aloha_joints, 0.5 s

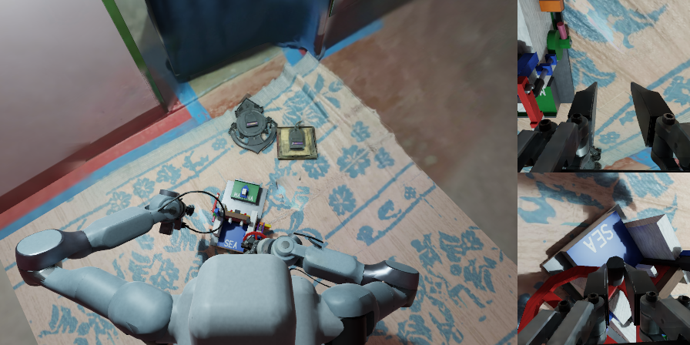R joints -46 48 -43 118 -45 -20 -45, 239 42 192, 20 51 -84, 65 57 50, 15. L joints -8 -23 80 -112 68 -31 40, 383 268 220, 24 -5 -97, 23 97 0, 29. Camera 48 -24 1555, 35 0 -94, 0 -100 0
[-0.148, -0.397, 1.394, -1.953, 1.190, -0.535, 0.706, 0.28, -0.795, 0.835, -0.755, 2.054, -0.794, -0.349, -0.792, 0.14]

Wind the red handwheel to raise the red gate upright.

[-0.148, -0.397, 1.394, -1.953, 1.190, -0.535, 0.706, 0.29, -0.768, 0.830, -0.730, 2.063, -0.758, -0.337, -0.824, 0.00]
